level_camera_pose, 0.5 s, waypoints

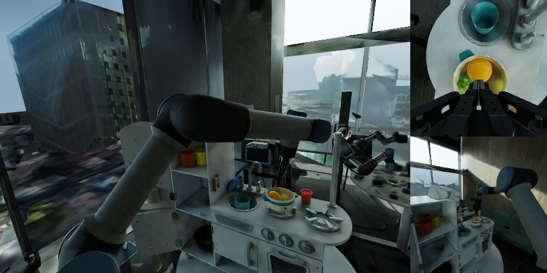R 304 414 828, -19 98 9, 38 -1 92, 1. Camera 585, -2 24 97, 100 7 0
R576603457481598509538499592001

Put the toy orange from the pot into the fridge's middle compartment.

R575611458478597510541500591050
